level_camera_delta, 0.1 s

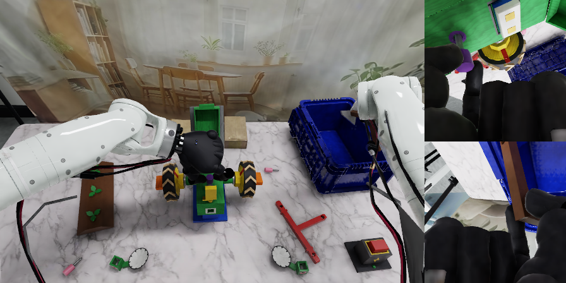R 435 486 542, -7 99 14, -79 3 -62, 12, tips -9 -148 192, 0 -157 183, -30 -137 94, -13 -136 82, 2 -128 80. L -4 526 364, 5 99 -16, 95 0 31, 15, tips -27 155 182, -18 166 177, -29 139 86, -18 136 76, 1 130 70. Camera 715, 0 73 68, 100 0 0

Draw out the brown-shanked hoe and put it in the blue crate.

R501530497498500500492t500500500i500500500 L500500500500500500492t500500500i500500500
